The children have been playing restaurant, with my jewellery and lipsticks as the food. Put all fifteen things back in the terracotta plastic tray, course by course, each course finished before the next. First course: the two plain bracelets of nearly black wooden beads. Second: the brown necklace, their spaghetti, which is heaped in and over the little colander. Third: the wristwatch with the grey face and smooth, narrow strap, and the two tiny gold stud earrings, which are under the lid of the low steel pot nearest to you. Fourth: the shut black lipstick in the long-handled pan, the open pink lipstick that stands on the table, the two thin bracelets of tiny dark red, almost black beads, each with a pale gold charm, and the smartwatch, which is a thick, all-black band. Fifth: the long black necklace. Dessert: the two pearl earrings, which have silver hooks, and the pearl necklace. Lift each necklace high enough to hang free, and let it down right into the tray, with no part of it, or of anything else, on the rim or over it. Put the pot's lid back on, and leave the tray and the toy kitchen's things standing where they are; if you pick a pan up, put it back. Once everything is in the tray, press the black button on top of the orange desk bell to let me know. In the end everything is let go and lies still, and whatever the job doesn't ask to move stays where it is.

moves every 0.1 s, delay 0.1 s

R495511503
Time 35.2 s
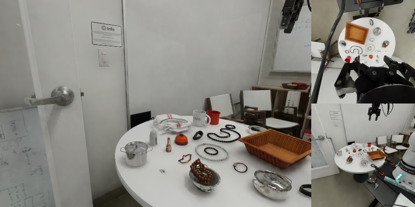C514 R606473394490599508428499431084e691403297

R490521505
R485533509
R480541512
R478545513500503501500
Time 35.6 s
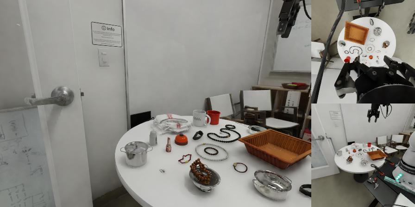C514 R605477395491599508428499431084e689402298

R477545513499505501500
R477545512499508501500
R476543511498509501500
R476543511498509501500
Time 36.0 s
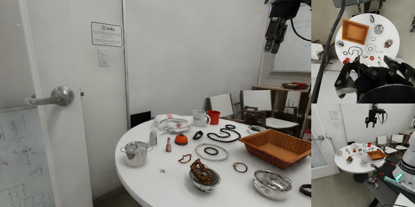C514 R599492399492599507426499433084e682402305

R476543511498510501500
R476543512498510501460
R476543512498510501460
R475543512499510501460
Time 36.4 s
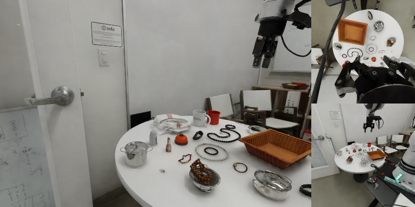C514 R594506401494600506420499439077e674402312

R474543513499510501460
R474542514498510501464
R473542515498510501473
R473542516498510501483
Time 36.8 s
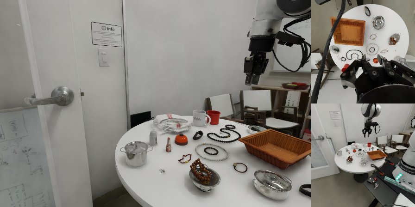C514 R590519403496600505416499446039e666405320

R473543516498510500492
R473543515498510500500
R473544515499510501500
R473544515499510501500
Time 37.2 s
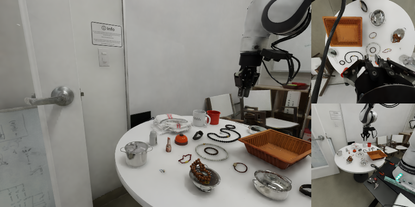C514 R585531405497600503412499453026e658408327

R474545515499510501500
R475545515498510500500
R475545515498510500500
R475546515499510501500
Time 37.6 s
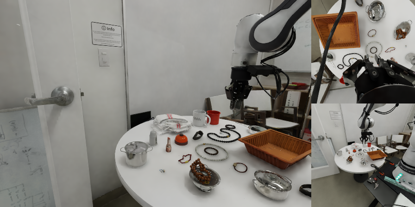C514 R580546408499600502408500461026e648415335

R474546515499510501500
R476547514499511501500
R476547514499511500500
R477548514499509501500
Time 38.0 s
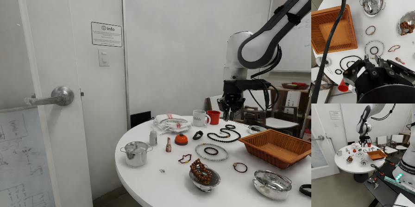C514 R576559410501600500405501469026e640423341

R478548514500507501500
R482534512500505501500
R484532511500504501500
R484528510501503502500
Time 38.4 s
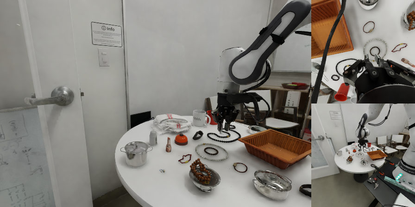C514 R572572412502600499404502474026e633432346

R485526509501503502500
R487520507501503502500
R488518506500503502500
R489516506500502502500
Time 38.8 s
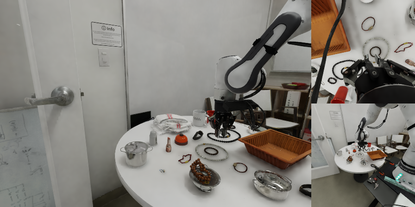C514 R571580413502600499403502474026e630437349

R490514505500502502500
R491514505500502503500
R491513504501502503500
R491512504501502503500
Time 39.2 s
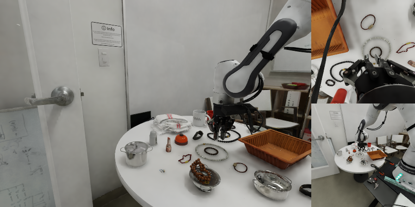C514 R570584414502600499403502475026e628440350

R492511504500502502500
R492510504
R491507504500502502500
R492505504500502502500
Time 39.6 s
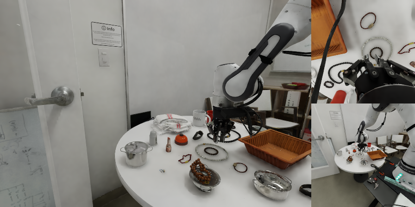C514 R570586414502600499403502475026e627442351

R492503504500502502500
R492501503500502503500
R493501503500502502500
R494501503
